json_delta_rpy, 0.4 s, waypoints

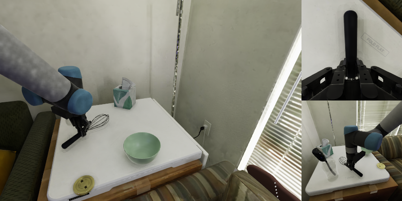R 623 205 36, 0 1 -100, -7 100 1, 15. Camera 323 -347 492, 76 47 -45, 54 -84 5

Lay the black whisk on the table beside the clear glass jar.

{"arm": {"position": {"x": -3.8, "y": 0.6, "z": -6.9}, "rotation": {"roll": -0.2, "pitch": 0.4, "yaw": 0.0}, "grip": 0.54}}
